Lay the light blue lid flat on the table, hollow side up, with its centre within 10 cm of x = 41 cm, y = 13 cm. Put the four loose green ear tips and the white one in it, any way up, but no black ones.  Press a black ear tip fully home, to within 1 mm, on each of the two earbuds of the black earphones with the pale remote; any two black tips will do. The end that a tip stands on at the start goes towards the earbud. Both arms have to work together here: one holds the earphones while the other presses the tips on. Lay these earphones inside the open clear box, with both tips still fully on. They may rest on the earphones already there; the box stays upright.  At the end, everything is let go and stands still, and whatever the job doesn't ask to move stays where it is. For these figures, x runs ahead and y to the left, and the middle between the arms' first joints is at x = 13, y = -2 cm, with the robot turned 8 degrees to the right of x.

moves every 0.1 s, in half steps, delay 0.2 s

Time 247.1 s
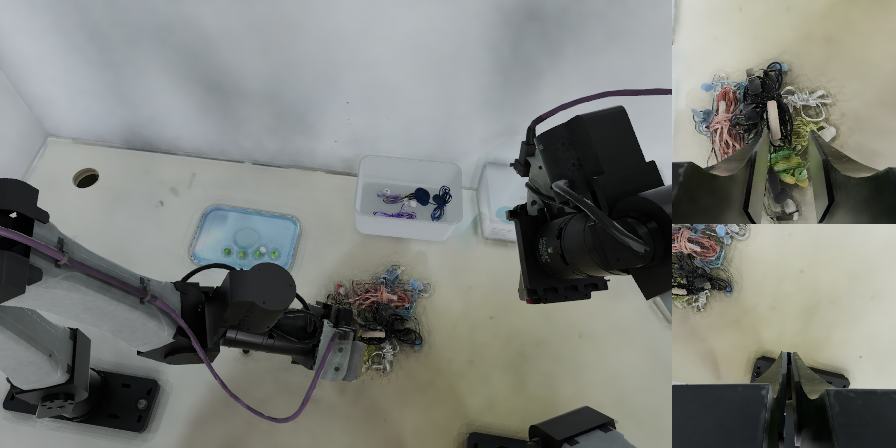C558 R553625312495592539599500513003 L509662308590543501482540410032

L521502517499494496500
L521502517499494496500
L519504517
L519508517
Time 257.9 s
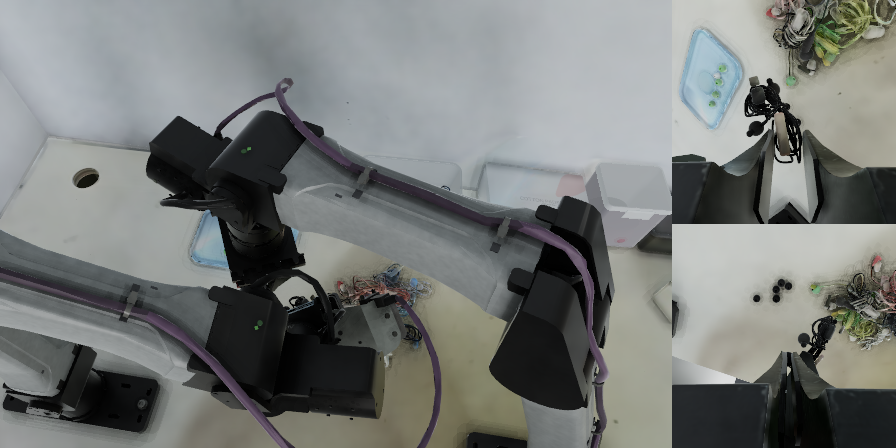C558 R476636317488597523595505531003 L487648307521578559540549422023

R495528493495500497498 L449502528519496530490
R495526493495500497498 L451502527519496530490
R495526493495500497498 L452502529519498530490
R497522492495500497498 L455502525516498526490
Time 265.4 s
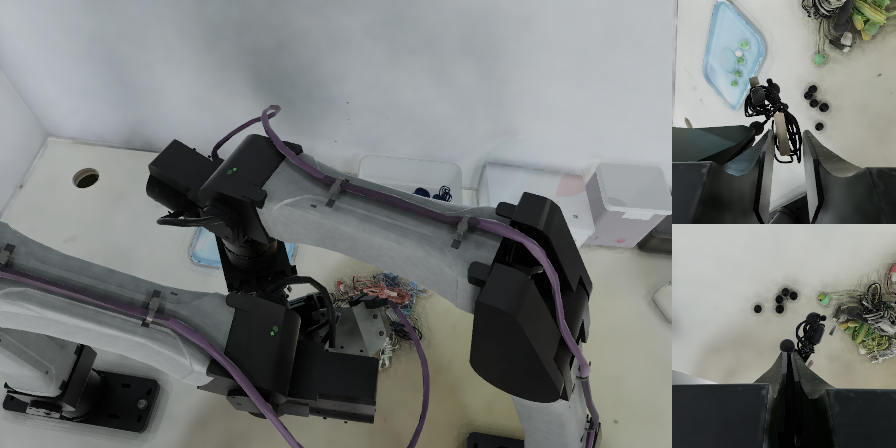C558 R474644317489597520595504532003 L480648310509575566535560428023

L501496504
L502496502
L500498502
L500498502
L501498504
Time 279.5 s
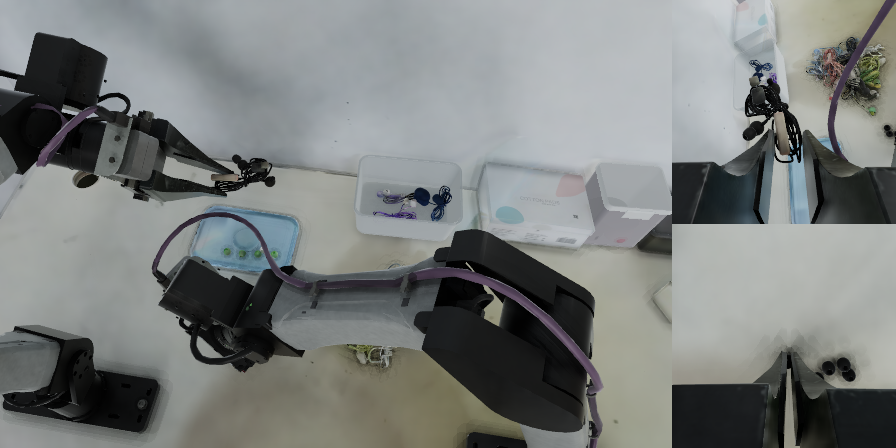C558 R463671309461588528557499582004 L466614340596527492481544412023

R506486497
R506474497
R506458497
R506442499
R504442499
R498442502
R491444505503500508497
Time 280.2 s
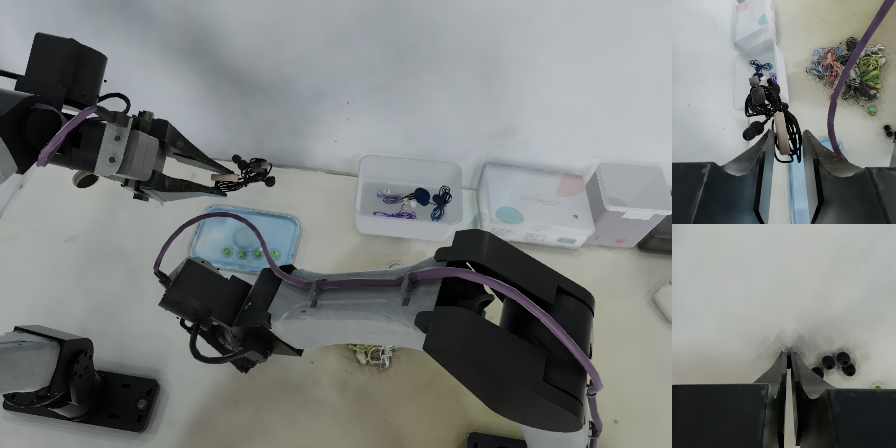C558 R464671308464589527557499582004 L466614340596527492481544412023

R485442506503500510497
R483442509503500510498
R483442509504500512498
R483448509504500512497
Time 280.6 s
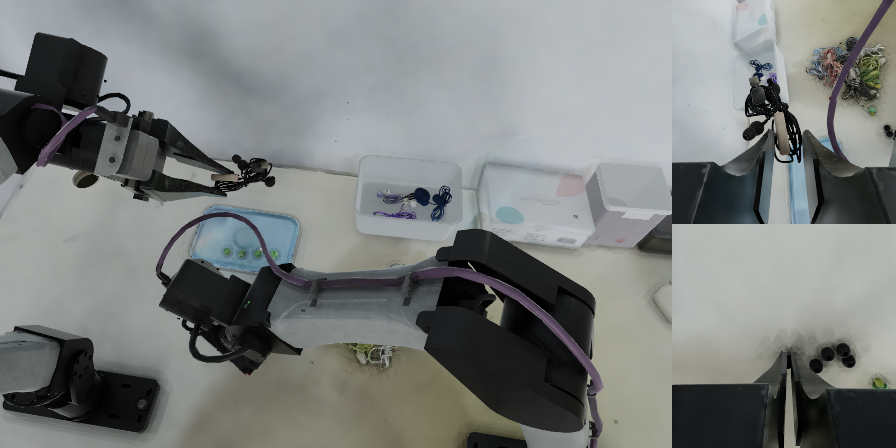C558 R466671308466591525557498582004 L466614340596527492481544412023

R487464506503500508498
R494486503
R500504500
R504510499
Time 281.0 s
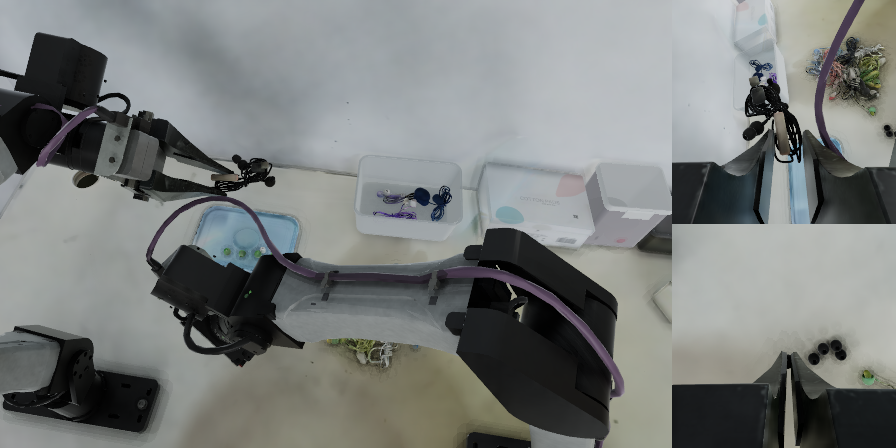C558 R463663308461588527557500582004 L466614340596527492481544412023

R502508500
R502508500
R502508500
R502508500
R502508502
R502508500
R502508500
R502508500
R509486507503498506498
R516462514506496511498
R525436519509492519498
R522406529514490528498
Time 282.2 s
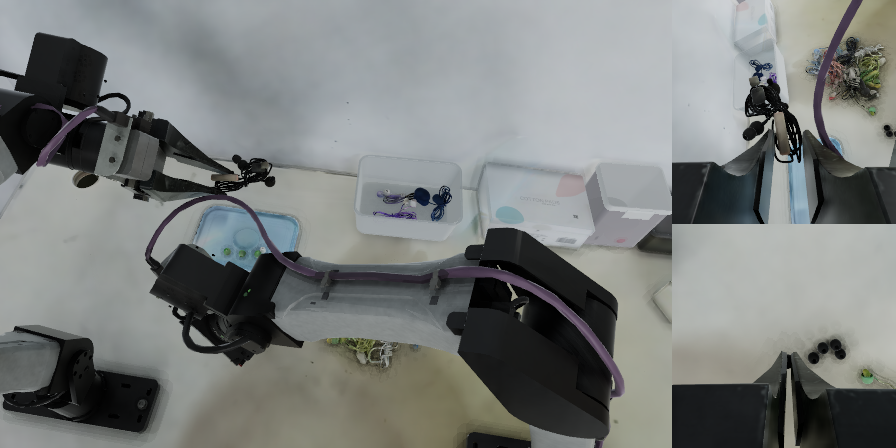C558 R465664308462589527557500582004 L466614340596527492481544412023

R517388536517488534498
R506416525514488528498
R507426523512488527498
R511430523512486525498
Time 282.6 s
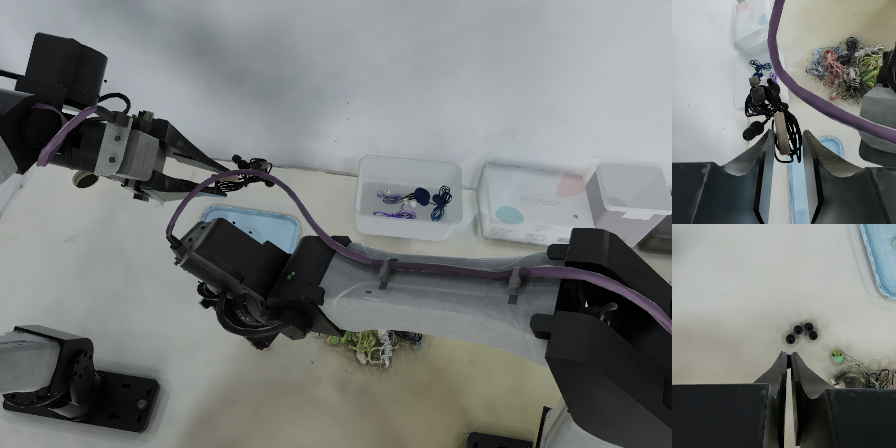C558 R469652312453583530556501583004 L466614340596527492481544412023

R518416528514486526498
R509420523514488526498
R507414523514486526498
R511418523511486523498
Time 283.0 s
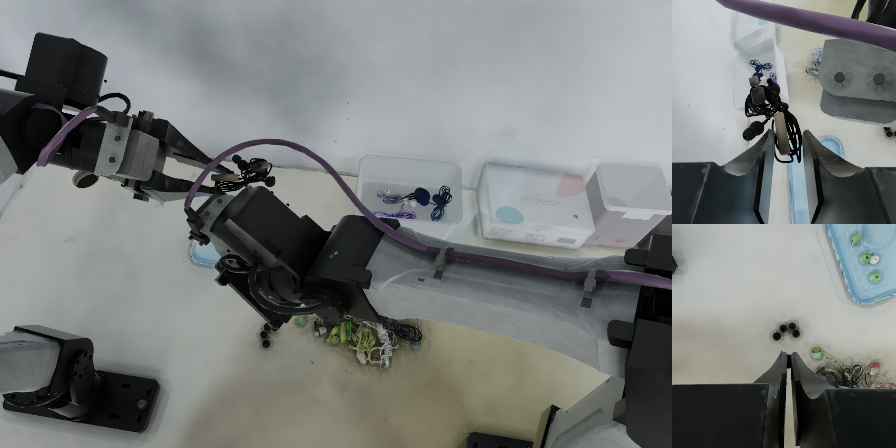C558 R473641317444576532553503585004 L466614340596527492481544412023

R519412530512486525498
R513422522511488521498
R513414518513486522498 L501506490
R511406519513484522498 L501514482
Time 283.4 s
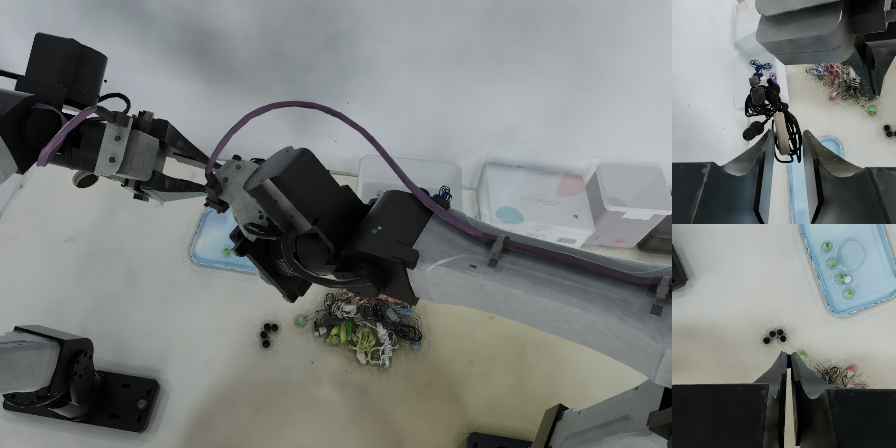C558 R476633321437571533551505586003 L466614340596527492481544412023

R516392528514486526498 L500518474
R509404523513488522498 L501504482506500497490
R504418512513488520498 L502508475510498497490
R499438504513486516498 L503518467512498496490
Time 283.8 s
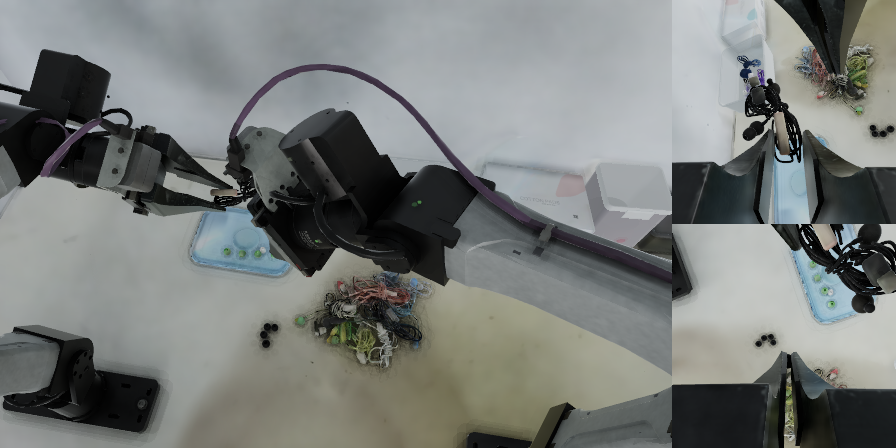C558 R480622326430563534548506587003 L465618336596528492481539410023

R501446506511488517498 L504522459510498497490
R501448506510490515498 L505506479512498496490
R497448505512492514498 L507500491512498496490
R494452501512492512498 L505502493512498498490
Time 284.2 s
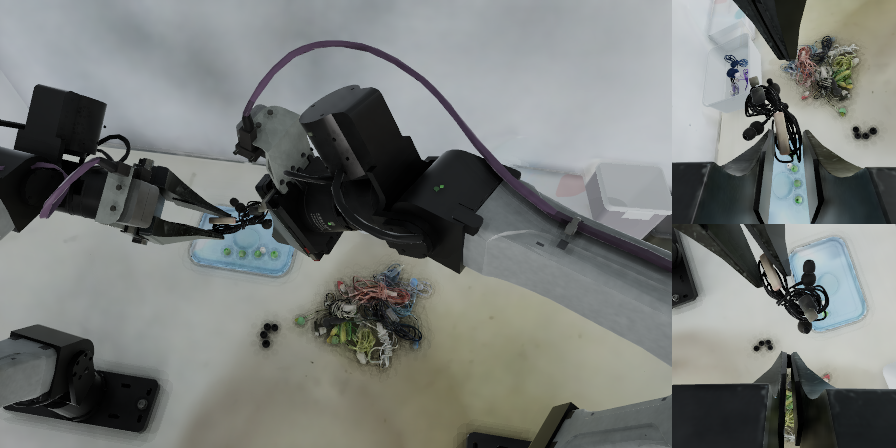C558 R481619327427561532545507589003 L465623329596527492482539410023

R492454503512494512498 L504506489510498499490
R492454503512494512498 L504502489512498498490
R494454503510494513498 L503498495512498496490
R493454505510494513498 L504494501510498497490
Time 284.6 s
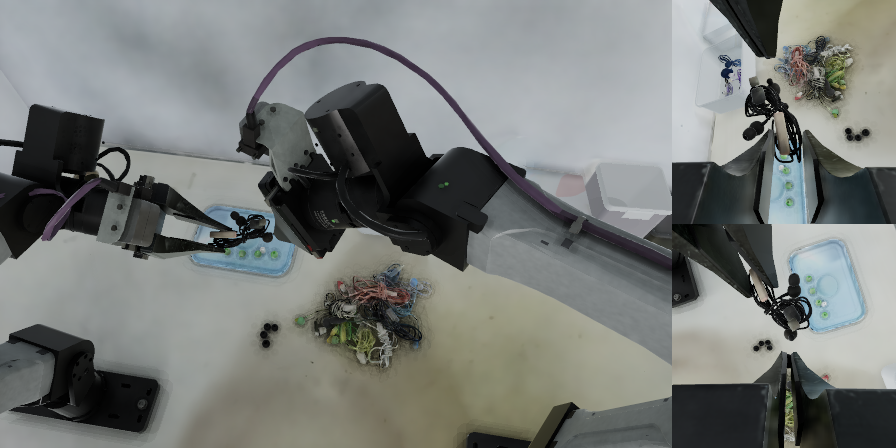C558 R481619327427560531544507590003 L465626326596527493482539410023

R493454507512496512498 L505490507510498499490
R489462508512496512498 L505488509512498498490
R487478508509498509498 L503488508512500498490
R483490511507498507498 L503488508512500498490
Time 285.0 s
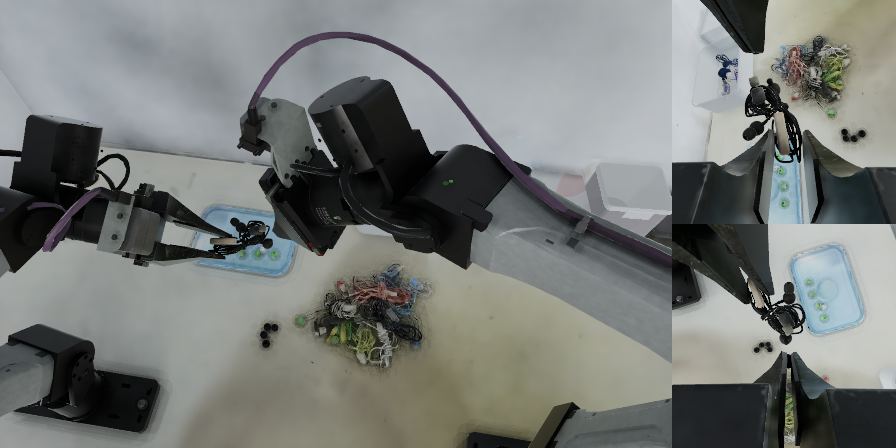C558 R481617327425559531543507590003 L465626326596527493483539410023

R485494510505498507498 L503488508512500498490
R485496510505498505498 L503488508510500499490
R487498508505498505498 L503490506508500499490
R489500508 L503492504506500499490
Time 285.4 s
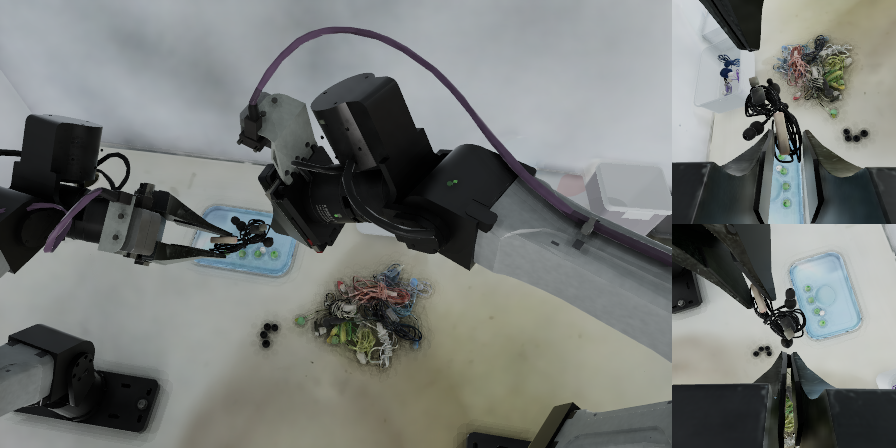C558 R480615327424556532542506591003 L465626326596527494483541411023

R489500508 L500494502
R491502505 L500496502
R493504505
R494508503
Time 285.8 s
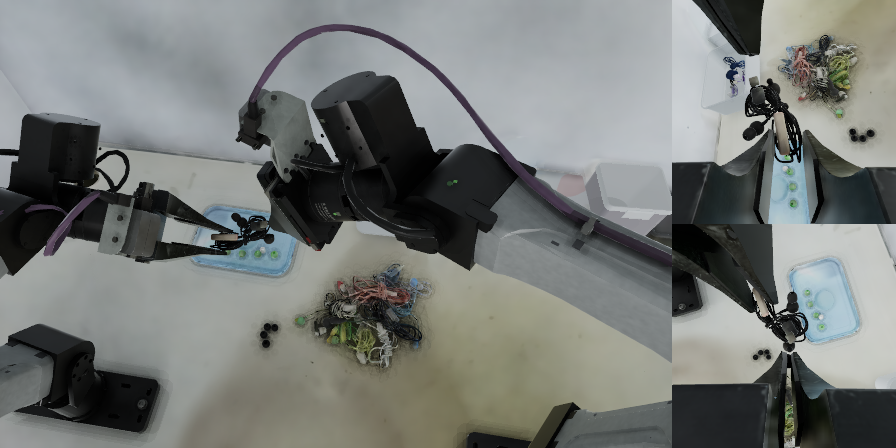C558 R479614328423555532542505591003 L465625326596526494483544412023

R498512502
R500516500
R502516500
R502514500
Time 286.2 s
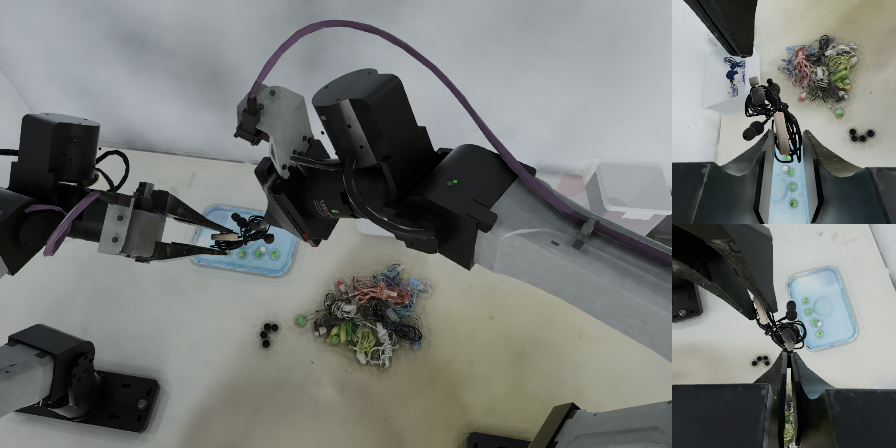C558 R478613328422553533541504591003 L465625326596526494483544412023

R500510500
R502508500
R502504500
hold
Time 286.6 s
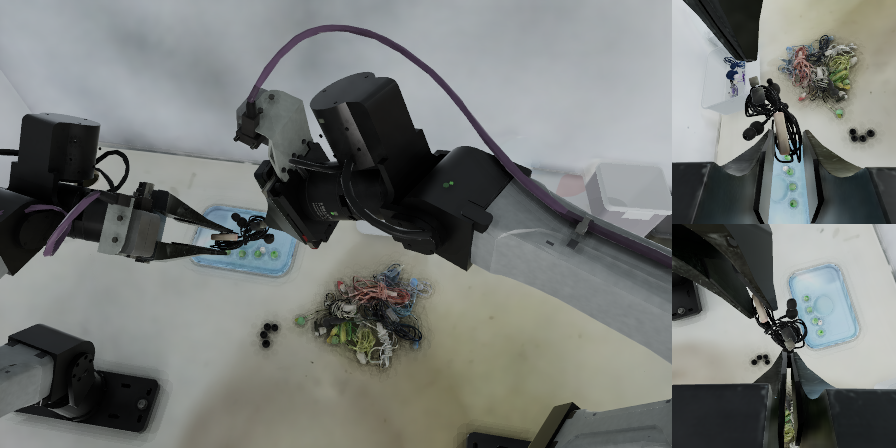C558 R478615328422554532541505591003 L465625326596526494483544412023

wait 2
R504508499
R508516499
R508516499
R504508499
R500494500
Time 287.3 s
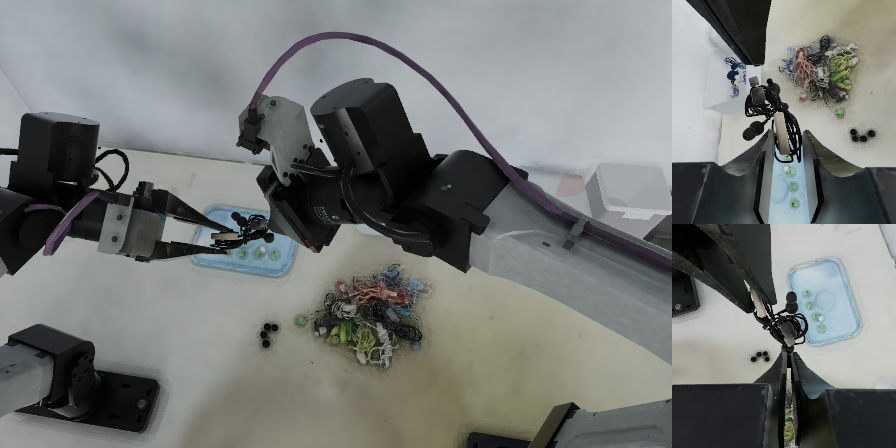C558 R480619328424556532542506591003 L465625326596526495483544412023

R496494501
R494498501
R492500501
R490502503
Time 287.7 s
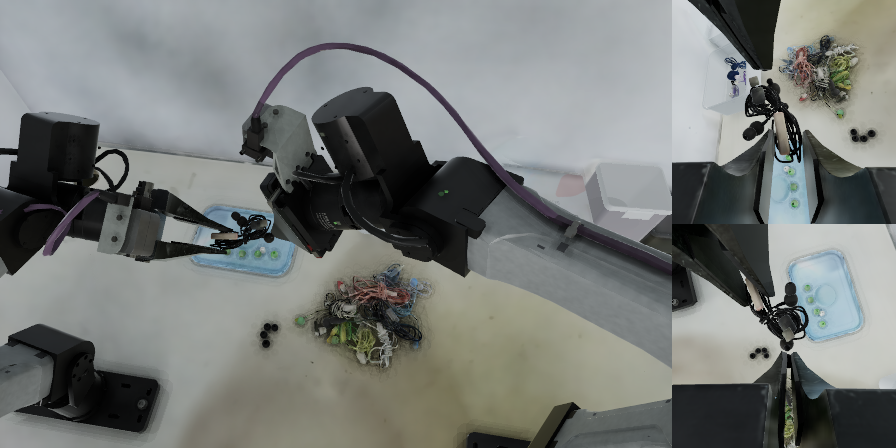C558 R480620328423556532542506591003 L465625327596526495483544412023

R492502501
R494502499
R496502499
R495502497
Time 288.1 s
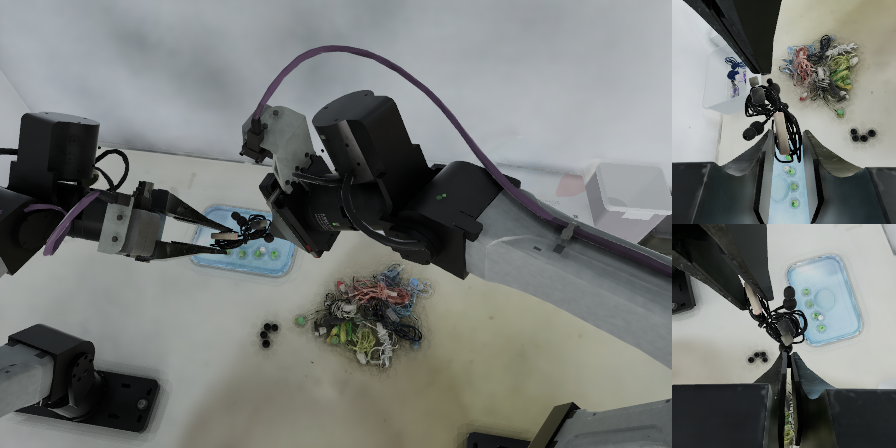C558 R479620329423554532542505591003 L465625327596526495483544412023

R495502497
R495500497
hold
hold
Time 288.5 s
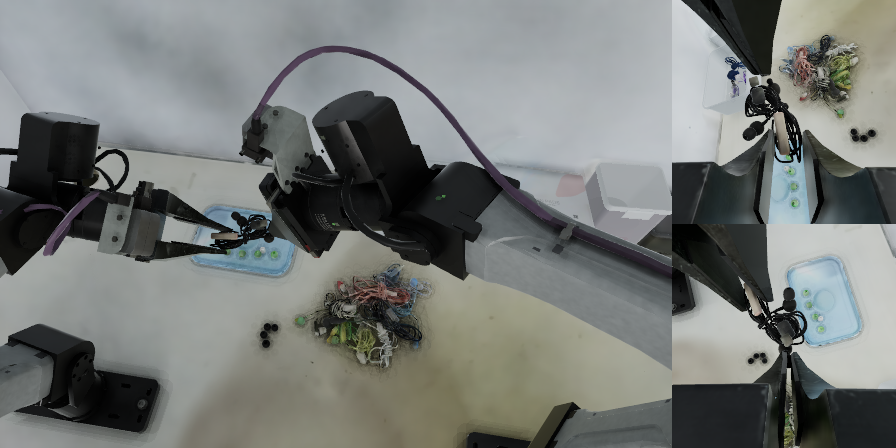C558 R479620329422554533542505591003 L465625327596526495483544412023

R496500499
R494500499
R496500499
R495500497
R498498498
hold
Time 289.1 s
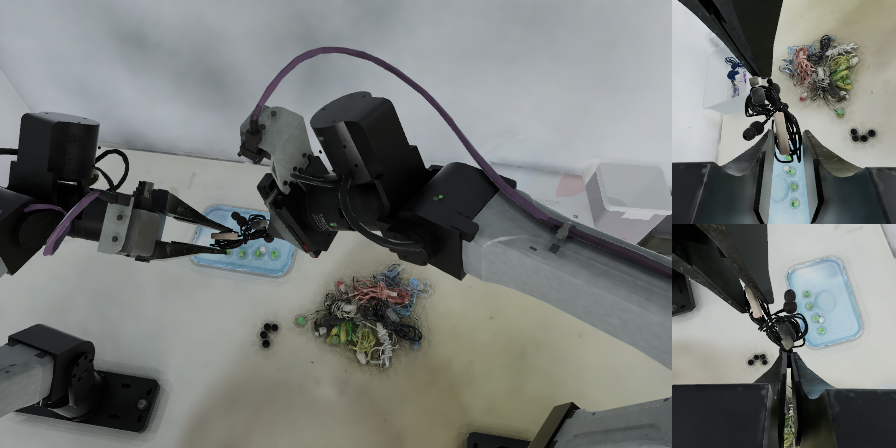C558 R478621329422554532541505591003 L465625327596526495483544412023

R498498500
R498500500
R498502500
R496502501
R496502501
R496504501
R496504501
R496506501
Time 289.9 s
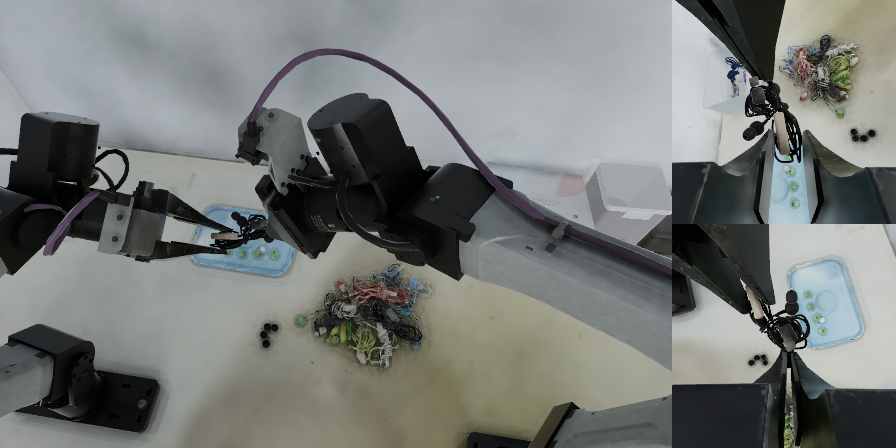C558 R478621329422554532541505591003 L465625327596526495483544412023

R496504499
R496502499
R496502499
R496502499
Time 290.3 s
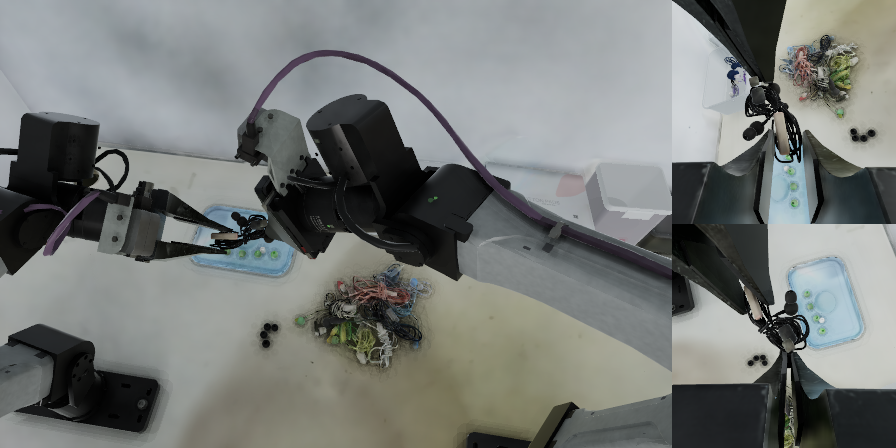C558 R478622329423554532541505591003 L465625326596526495483544412023

hold
hold
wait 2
R496502501
R494504501
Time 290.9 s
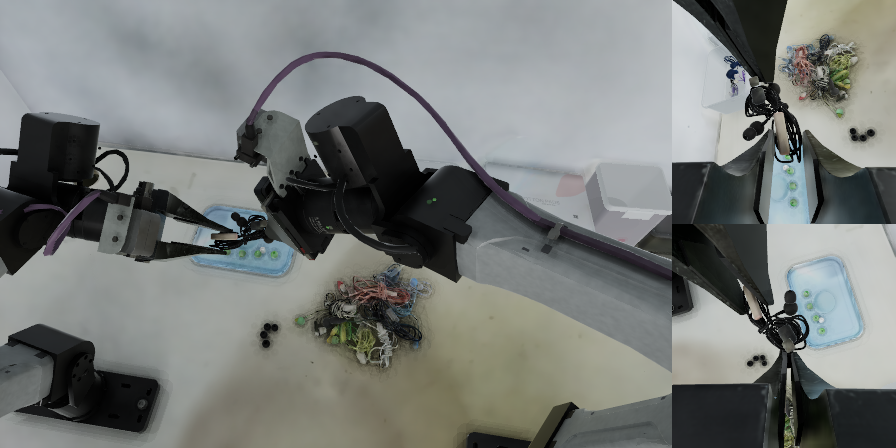C558 R477622329423554533542504591003 L465625326596527495483544412023

R492504499
R490506499 L502496498
R490504499 L502496498
R492502497 L502494498
R493498497 L502496498
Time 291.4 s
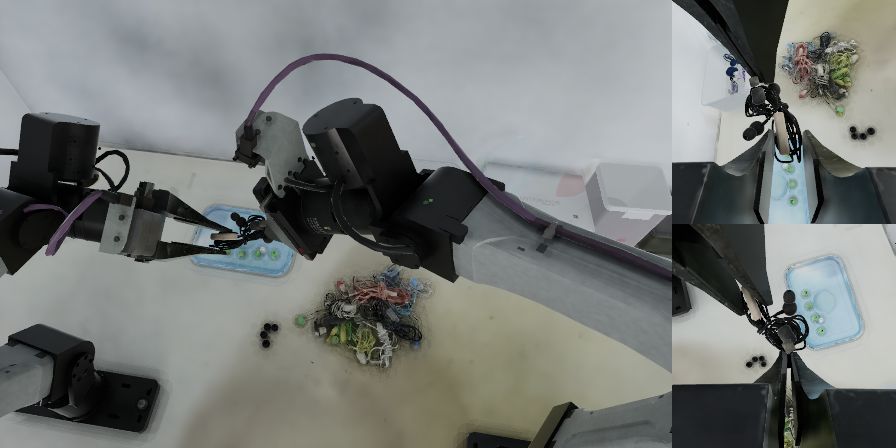C558 R477623329423555533543504590003 L465626327596528495483543411023

R493496497 L502494498
R493496497 L502494498
R493496497 L502496498
R493496497 L504494497
R493496497 L504494497
R493496497 L502496498
R493496497 L502496498
R495496497 L502496498
R495496497 L502496498
R495496497 L502496498
R495496497 L502496498
R495498497 L502496498
R495498497 L502496498
R495498497 L502496498
R499496496 L502496498
R502494498 L502496498
R502494498500498502514 L502496498
R502494498500498502514 L502496500
R502494498500498500511
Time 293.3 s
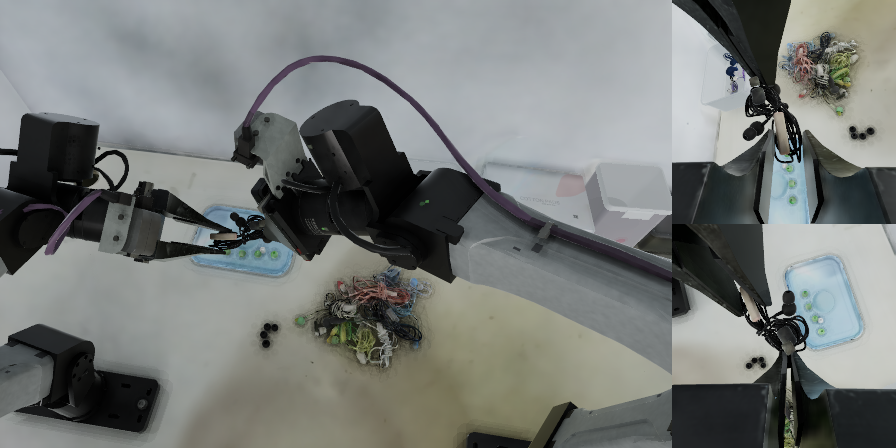C558 R477623329424555534543504590005 L465625327596527495484543411023

R507494505 L502498498
R507494505 L502496498
R507494505 L502496498
R511486504
R514478502
R522468501
R528456498
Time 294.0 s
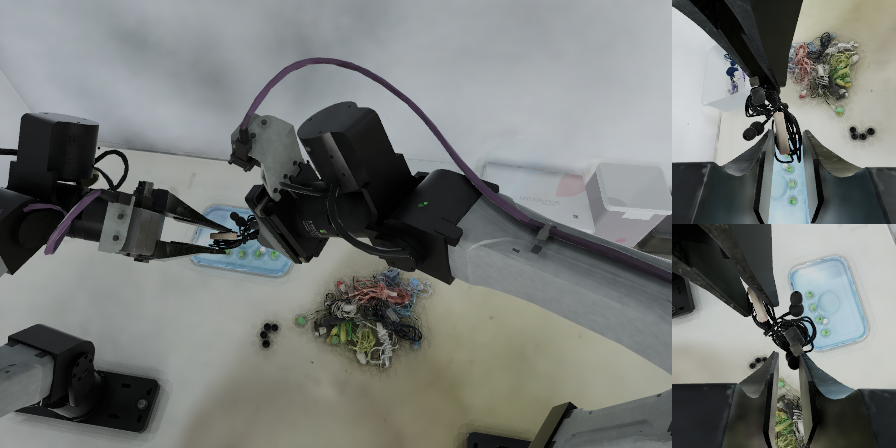C558 R476623328423555532542505591016 L465625327596527495484543411023

R536442497
R540430494 L500504502
R536440499 L497512505499496504490
R531452502 L493520507495492509490
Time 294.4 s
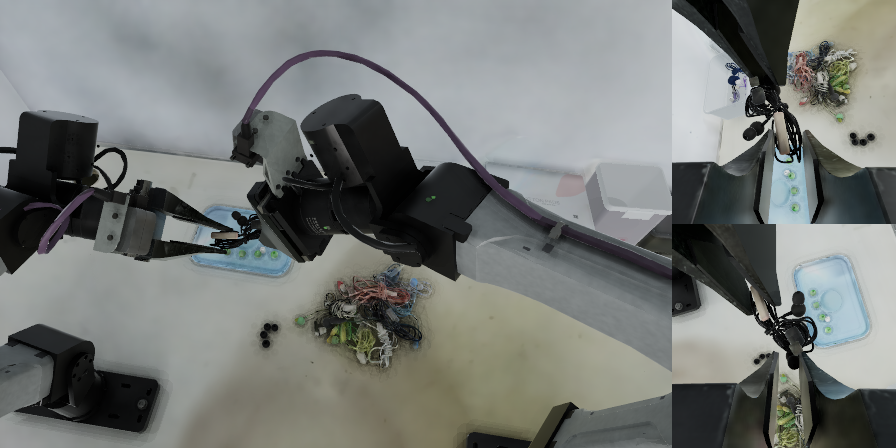C558 R477620327422556530540507591016 L466622326597523492482546413023

R527462504506504501500 L489526510494490511490
R527466504506504501500 L489528510494488511490
R527466504506504501500 L489528510494488511490
R527468504506504501500 L489526510494490511490
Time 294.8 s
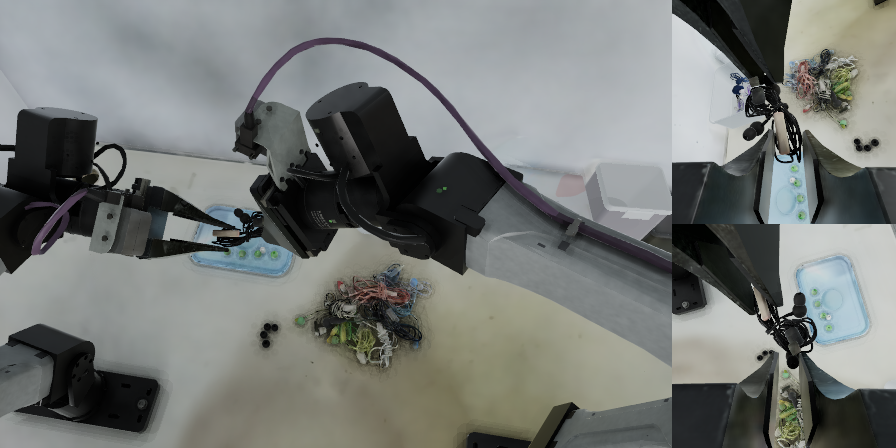C558 R478618327422556529540508591016 L467622325597522491481547414023

R523472503506504499500 L491524507493490509490
R514488502 L494520503495494507490
R510506501 L496514501497496505490
R508516501497502494500 L498508498
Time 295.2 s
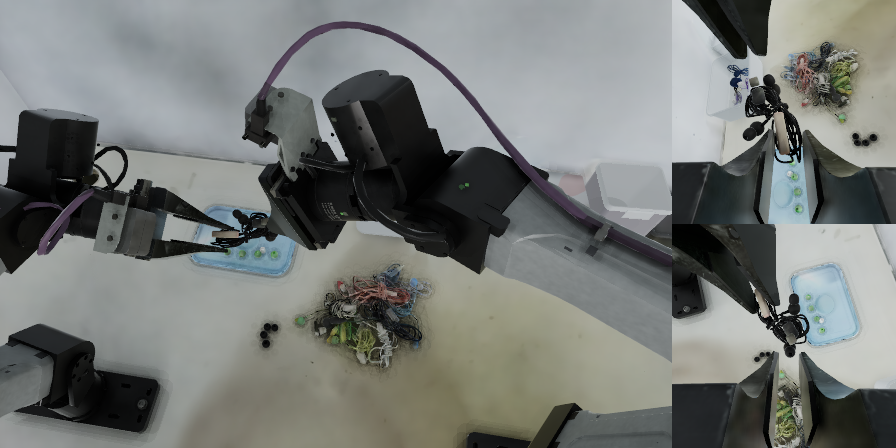C558 R480612327421552532540505591016 L466624326597525494482545413023

R507514503497502494500 L500504498
R503510504
R501508504
R499504504
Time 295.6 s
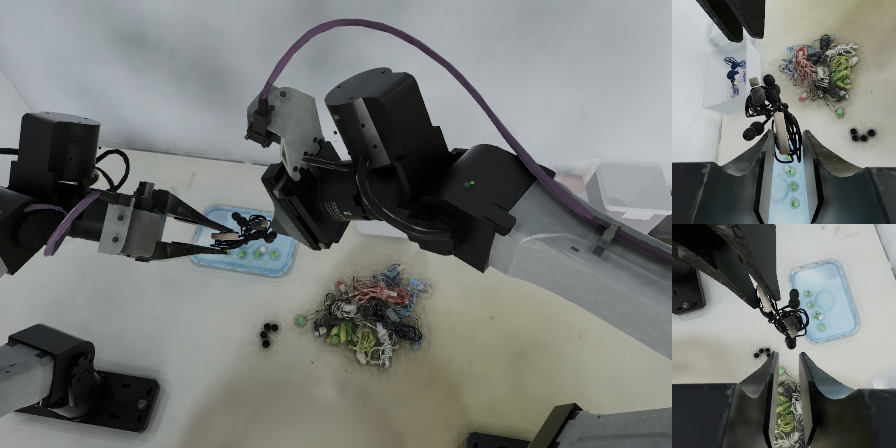C558 R481613327422554532541505591016 L465625326596527494483544412023

R496504503
R496504503
R496504503
R498504502
R496504503
R496504503
R498502502
hold
